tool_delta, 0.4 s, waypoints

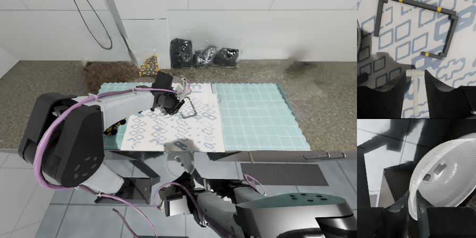R 28 629 -11, -30 88 37, -31 -46 83, 9. L -20 511 317, 51 79 35, 54 2 -84, 31. Camera 561, -1 89 45, 100 1 0

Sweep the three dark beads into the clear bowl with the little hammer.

R500500500500500500491 L503463529504498491495
